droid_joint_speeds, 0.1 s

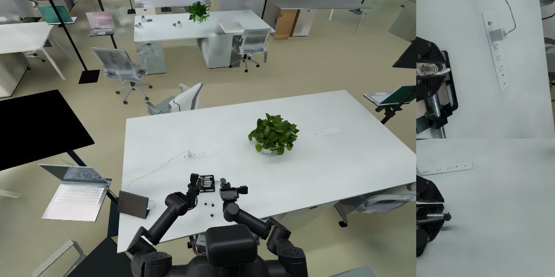R joints -33 -19 60 -94 -122 -54 -47, 576 -64 83, 72 7 -70, -70 -3 -72, 26. L joints -28 29 -40 -99 57 38 37, 593 109 104, 81 -15 -57, -18 -98 0, 18. Camera -50 78 1301, 65 -3 -76, -3 -100 2

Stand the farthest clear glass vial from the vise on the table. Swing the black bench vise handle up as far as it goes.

[0.00, -0.05, 0.12, -0.21, 0.18, -0.17, -0.29, 0.76, 0.27, 0.37, 0.01, -0.50, 0.08, -0.01, -0.07, 1.00]
